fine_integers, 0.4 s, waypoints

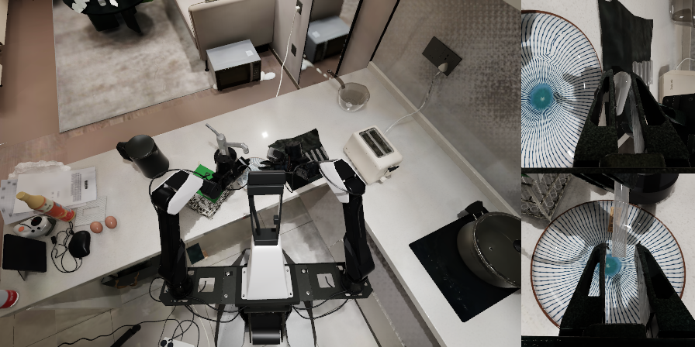R 424 6 109, 27 85 -45, 95 -31 -1, 19. L 445 68 120, 74 -51 -45, 14 -52 84, 10. Camera -96 26 1042, 46 -1 -89, -2 -100 0
42436,642,10896,-18183,-13133,-11131,1946,44530,6775,11990,20359,6395,8100,1033

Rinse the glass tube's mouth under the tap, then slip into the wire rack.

43470,-5685,12378,-20299,-12015,-11068,2226,42793,11101,14075,20518,8652,6618,0
